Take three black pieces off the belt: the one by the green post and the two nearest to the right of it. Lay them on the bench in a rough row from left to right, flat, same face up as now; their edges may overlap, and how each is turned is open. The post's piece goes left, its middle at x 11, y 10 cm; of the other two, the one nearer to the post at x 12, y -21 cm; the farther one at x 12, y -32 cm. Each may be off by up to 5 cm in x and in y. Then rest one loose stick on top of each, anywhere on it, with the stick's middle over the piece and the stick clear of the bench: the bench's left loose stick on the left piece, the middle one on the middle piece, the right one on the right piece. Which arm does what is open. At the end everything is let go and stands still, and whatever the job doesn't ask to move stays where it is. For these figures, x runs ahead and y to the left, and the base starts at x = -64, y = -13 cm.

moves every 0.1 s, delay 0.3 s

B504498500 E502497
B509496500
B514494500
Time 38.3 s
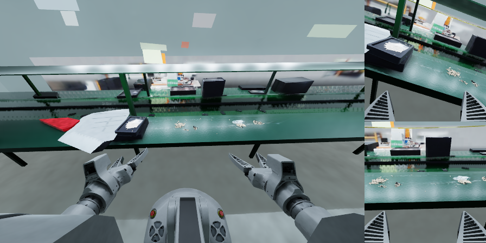C533 R573600337505538592600502494118e549559173 L441604337499536593593467514119e455561173 E500533

B517493500
B520492500
B520492500
B521491500
B521491500
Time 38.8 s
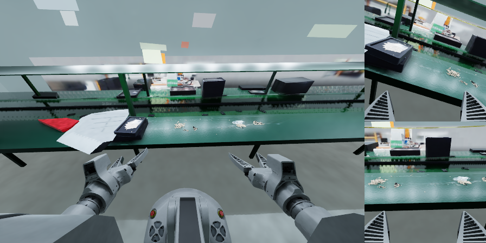C533 R574600338505538592600502494118e550559174 L442604338498536593593467514119e456561174 E500533

B521491500
B521491500
B521492500
B521492500
B521492500
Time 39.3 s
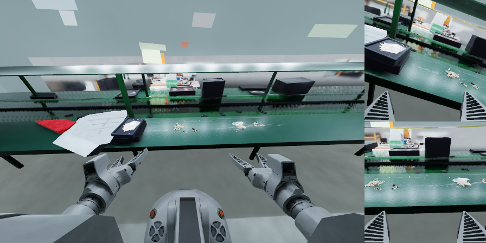C534 R576604339503538593600502496118e553563174 L443608337497536593593467516119e460565173 E500533

B520491500
B520491500
B520491500
B521491500
B521492500
